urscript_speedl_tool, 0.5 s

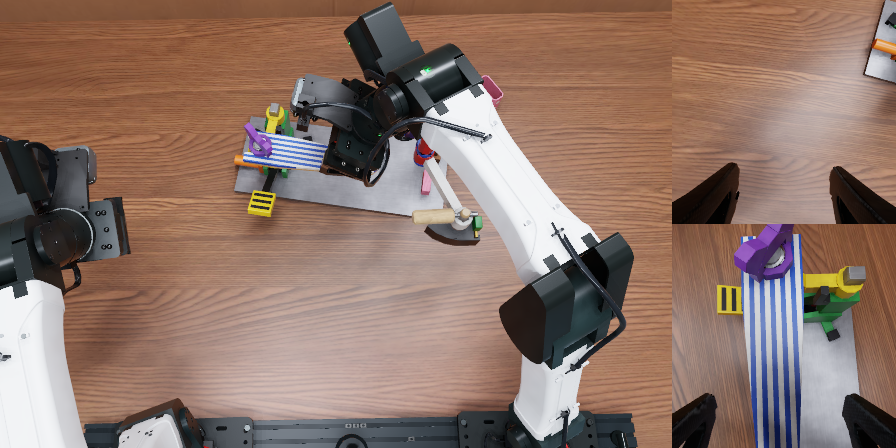R -1 703 358, -48 87 12, 20 -3 98, 74. L -297 681 235, -6 89 45, 99 0 13, 51. Camera 912, 0 95 33, 100 0 0

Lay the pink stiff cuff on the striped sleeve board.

speedl(in_tool([-0.005, 0.003, 0.052, -0.01, -0.02, 0.02]), a=5) # right
rq_move(85) # right
speedl(in_tool([0.000, 0.000, 0.000, 0.00, 0.00, 0.00]), a=5) # left
rq_move(114) # left
